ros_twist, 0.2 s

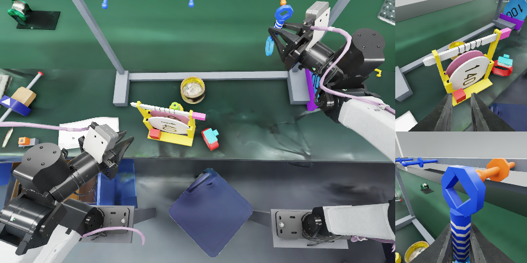R 450 -169 277, 69 72 -2, 72 -69 -3, 15. L 202 191 188, 71 -56 -43, -62 -78 -1, 20. Camera 55 3 715, 30 2 -95, 2 -100 -2

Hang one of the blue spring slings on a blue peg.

right_twist: {linear: {x: -0.003, y: 0.003, z: 0.006}, angular: {x: 0.00, y: 0.00, z: 0.00}}
right_gripper: {position: 0.000}
left_twist: {linear: {x: 0.000, y: 0.000, z: 0.000}, angular: {x: 0.00, y: 0.00, z: 0.00}}
left_gripper: {position: 0.020}
